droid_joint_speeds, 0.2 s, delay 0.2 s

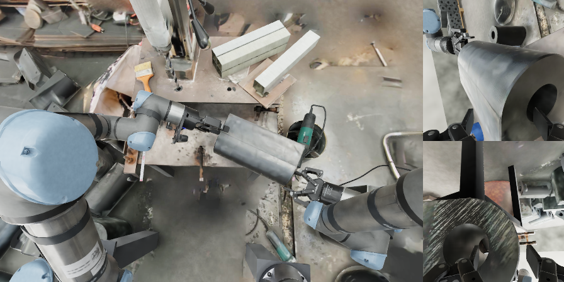R joints -114 -135 -144 3 155 86, 341 -343 86, 33 84 -43, -92 39 6, 66. L joints -93 -130 -116 -32 26 -164, 493 -92 137, -11 -89 -44, 19 42 -89, 82. Camera 213 -112 893, 30 8 -95, 10 -99 -5

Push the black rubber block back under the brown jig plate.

[-0.15, 0.08, 0.12, -0.53, -0.03, -0.92, 0.24, 0.36, 0.86, -0.19, -1.26, 0.05, 0.42, 0.06]
